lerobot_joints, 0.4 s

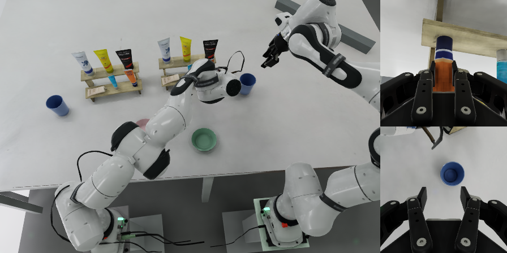R joints 91 -38 -75 -107 -22 108 -50, 573 -355 281, 11 32 -94, 94 -33 0, 56. L joints -65 52 23 -64 39 135 88, 685 -138 100, 77 17 -62, -27 96 -8, 25. Camera -150 1 1143, 45 -1 -89, -7 -100 -2
{"right_j1.pos": 90.5, "right_j2.pos": -38.2, "right_j3.pos": -74.6, "right_j4.pos": -106.8, "right_j5.pos": -22.2, "right_j6.pos": 108.4, "right_j7.pos": -49.6, "right_grip.pos": 63, "left_j1.pos": -64.7, "left_j2.pos": 52.3, "left_j3.pos": 23.3, "left_j4.pos": -64.0, "left_j5.pos": 38.9, "left_j6.pos": 134.5, "left_j7.pos": 88.2, "left_grip.pos": 28}

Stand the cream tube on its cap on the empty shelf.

{"right_j1.pos": 90.5, "right_j2.pos": -38.2, "right_j3.pos": -74.6, "right_j4.pos": -106.8, "right_j5.pos": -22.2, "right_j6.pos": 108.4, "right_j7.pos": -49.6, "right_grip.pos": 64, "left_j1.pos": -64.8, "left_j2.pos": 51.9, "left_j3.pos": 23.5, "left_j4.pos": -64.8, "left_j5.pos": 39.2, "left_j6.pos": 134.9, "left_j7.pos": 87.9, "left_grip.pos": 7}
